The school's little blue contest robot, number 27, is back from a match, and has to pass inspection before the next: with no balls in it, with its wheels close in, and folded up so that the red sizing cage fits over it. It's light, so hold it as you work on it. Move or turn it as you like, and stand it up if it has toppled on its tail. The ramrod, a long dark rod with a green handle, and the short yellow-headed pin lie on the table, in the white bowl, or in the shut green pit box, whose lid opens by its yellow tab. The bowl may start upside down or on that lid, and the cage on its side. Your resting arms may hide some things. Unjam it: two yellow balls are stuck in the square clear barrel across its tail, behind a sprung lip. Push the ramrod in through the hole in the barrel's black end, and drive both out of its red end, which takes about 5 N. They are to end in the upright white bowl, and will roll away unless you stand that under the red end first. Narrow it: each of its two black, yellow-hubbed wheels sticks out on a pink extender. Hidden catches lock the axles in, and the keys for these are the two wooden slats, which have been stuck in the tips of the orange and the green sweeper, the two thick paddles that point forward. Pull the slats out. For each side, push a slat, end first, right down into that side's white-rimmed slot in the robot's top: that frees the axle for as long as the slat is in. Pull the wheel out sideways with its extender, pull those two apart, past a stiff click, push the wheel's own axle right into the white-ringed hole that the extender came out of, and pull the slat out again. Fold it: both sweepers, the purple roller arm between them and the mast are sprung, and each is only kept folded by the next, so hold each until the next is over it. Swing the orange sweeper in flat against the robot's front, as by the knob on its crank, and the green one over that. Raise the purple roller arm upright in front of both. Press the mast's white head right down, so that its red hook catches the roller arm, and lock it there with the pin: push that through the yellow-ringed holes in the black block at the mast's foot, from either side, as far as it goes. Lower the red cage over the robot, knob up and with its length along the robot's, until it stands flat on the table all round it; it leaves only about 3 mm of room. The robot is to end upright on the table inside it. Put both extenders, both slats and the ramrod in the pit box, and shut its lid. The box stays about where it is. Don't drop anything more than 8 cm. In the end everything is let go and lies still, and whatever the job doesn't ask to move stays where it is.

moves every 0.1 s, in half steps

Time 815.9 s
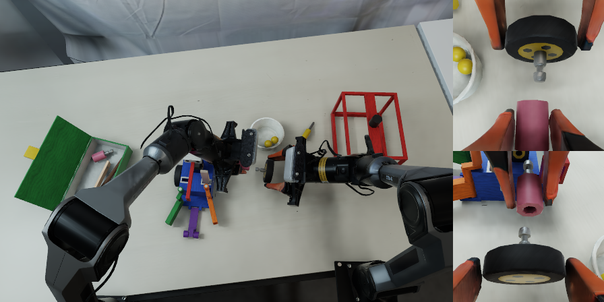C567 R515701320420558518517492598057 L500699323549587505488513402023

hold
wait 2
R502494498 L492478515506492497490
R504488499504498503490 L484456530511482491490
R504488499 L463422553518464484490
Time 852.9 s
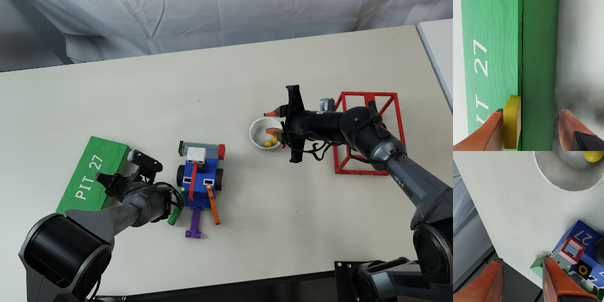C567 R514678342435564541506557418023 L418709314435567536566573483036

L505498505
L505498505
L503498504
hold
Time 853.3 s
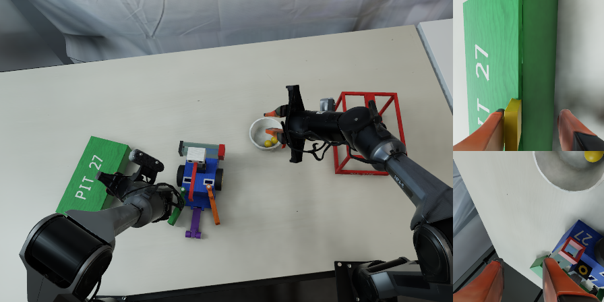C567 R514678342435564541506557418023 L419709315436566538565574482036

hold
hold
hold
R489500492505496495500 L490490501
R478500487510494487500 L483480504
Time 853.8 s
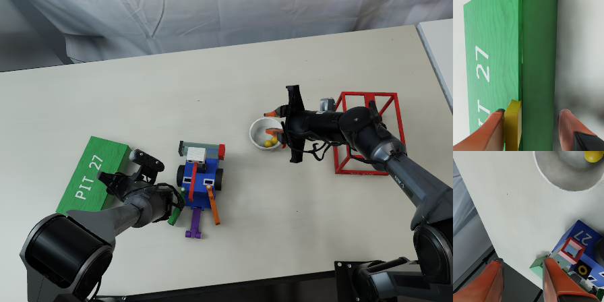C567 R513678341435565540507558419023 L419708315436566539565574482036

R455504472526486473500 L485478504
R438508463539482463500 L488480502
R443512462550478458478 L501478496
R454512466556478459478 L510472489
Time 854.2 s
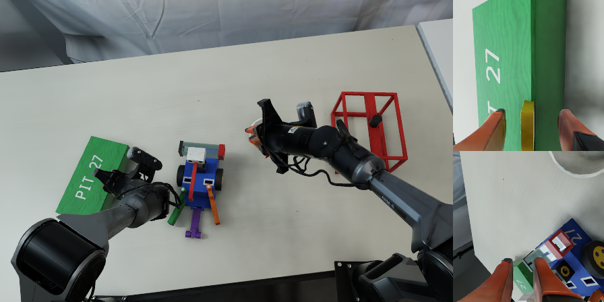C567 R503678334442567546530570435005 L418706315436566539564574481036

R467510473559476464492 L521464481
R474506480563472466500 L531460478
R480504483563468468500 L524470485
R482504483563464468500 L515480494
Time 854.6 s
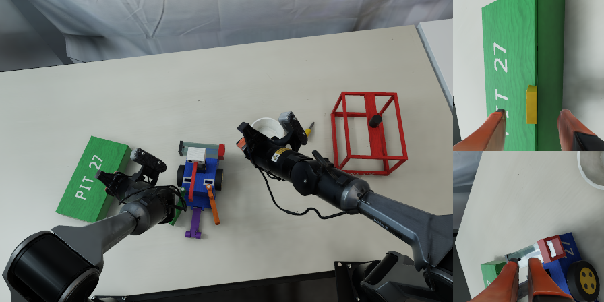C567 R499680330446561557553578466000 L421701312435566539564575481036

R482508481561458470500 L517484510483512494500
R481512477559454470500 L527480522465526489500
R479518473552450471500 L535486523452540481464
R478528469549446468500 L538496519451544475464
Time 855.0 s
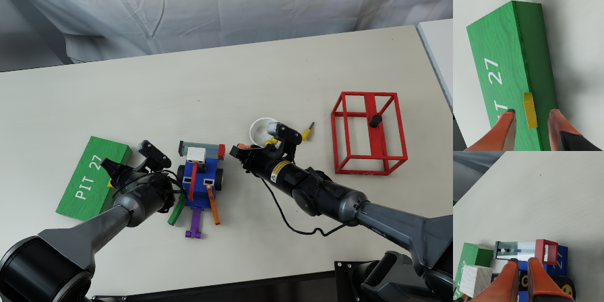C567 R497682327441553561570571506000 L425699315443575534563566458011

R479538463545442468500 L545506514454548466480
R479546459541440467500 L551510511457550460500
R482552457537438469500 L557512514464552455500
R484556457533436468500 L560512516470554452500
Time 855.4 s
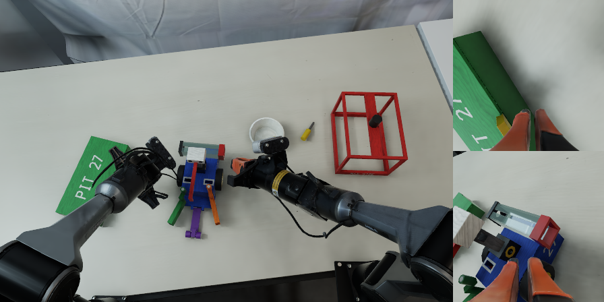C567 R494689321432553550573552544000 L431703315467592522557537427000

R485558460531434468500 L562512522477554446500
R487560460529434468500 L561510528481554445500
R489560464528432470500 L560514530483554445500
R490558470528432471500 L558518532485554446500
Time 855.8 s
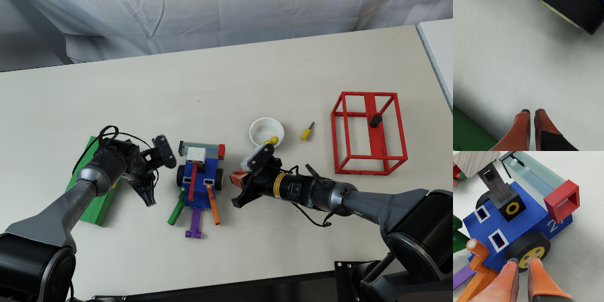C567 R494699316427560533559530575000 L440706317501599511541510409000

R488552482530432474500 L559518530487554444500
R487548492530432474500 L559518526487552444500
R486542500529438478500 L556512518489548446500
R487538506527442479500 L550506515491542450500
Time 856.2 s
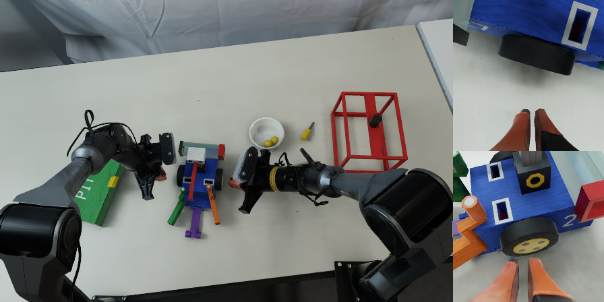C567 R492707316428568517531509595000 L449711320531595496513492401000

R491530507522456487500 L539498513495532459500
R491524507515466490500 L531494512498524467500
R494514499509478495500 L519492511501514480500
R495508495502488498500 L511490512502506488500
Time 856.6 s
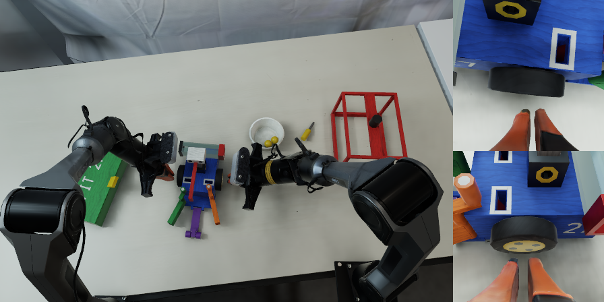C567 R492710318430571512514498599000 L453712320544589487499486401000

R497506492498494502500 L504490513503500492500
R497504492 L502490512505498495500
R497504492 L502490512505498495500
R495504491 L503490510505498495500
